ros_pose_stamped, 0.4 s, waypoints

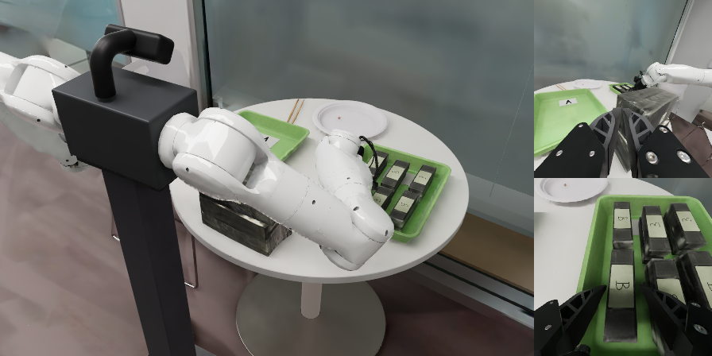R 535 -260 46, 57 -1 -82, -1 -100 0, 52. L 270 114 220, 72 -68 -17, -66 -74 15, 0. Camera -537 -608 922, 69 41 -60, 50 -86 -1
right_pose: {position: {x: 0.5350, y: -0.2598, z: 0.0462}, orientation: {x: 0.954, y: -0.005, z: 0.300, w: 0.004}}
right_gripper: {position: 0.0520}
left_pose: {position: {x: 0.2705, y: 0.1143, z: 0.2204}, orientation: {x: 0.731, y: -0.228, z: 0.578, w: 0.282}}
left_gripper: {position: 0.0000}

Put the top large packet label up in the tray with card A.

right_pose: {position: {x: 0.5243, y: -0.2577, z: 0.0848}, orientation: {x: 0.953, y: 0.000, z: 0.303, w: -0.001}}
right_gripper: {position: 0.0517}
left_pose: {position: {x: 0.2706, y: 0.1143, z: 0.2204}, orientation: {x: 0.732, y: -0.228, z: 0.577, w: 0.281}}
